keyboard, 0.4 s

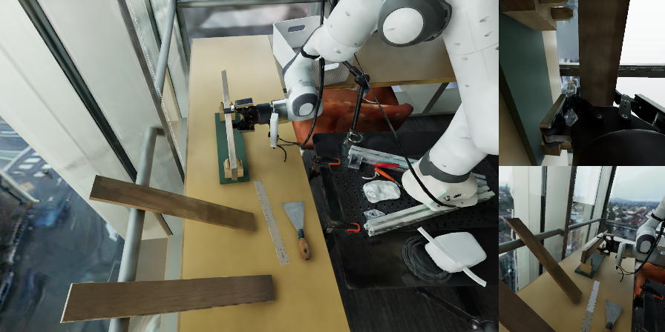R -83 679 716, -99 7 -13, -7 -100 -1, 73. Camera 827, 0 80 60, 100 0 0

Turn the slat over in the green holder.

> x40
